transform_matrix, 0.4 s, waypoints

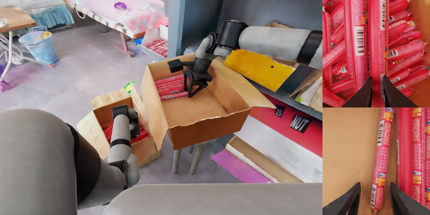R 517 -46 476, -14 27 -95, 97 21 -8, 39. L 522 208 170, 21 -1 -98, 17 -98 5, 13. Base. Camera 64 58 864, 69 0 -72, -1 -100 0
right matrix: -0.179 0.974 -0.139 0.517 0.939 0.211 0.273 -0.046 0.295 -0.081 -0.952 0.476; gripper: 0.039
left matrix: 0.963 0.173 0.209 0.522 0.179 -0.984 -0.009 0.208 0.204 0.046 -0.978 0.170; gripper: 0.013
base: 0.000 0.000 0.000

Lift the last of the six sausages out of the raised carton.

right matrix: -0.177 0.976 -0.130 0.517 0.940 0.206 0.270 -0.046 0.290 -0.074 -0.954 0.476; gripper: 0.040
left matrix: 0.961 0.173 0.213 0.521 0.180 -0.984 -0.011 0.209 0.208 0.049 -0.977 0.170; gripper: 0.000
base: 0.000 0.000 -0.001
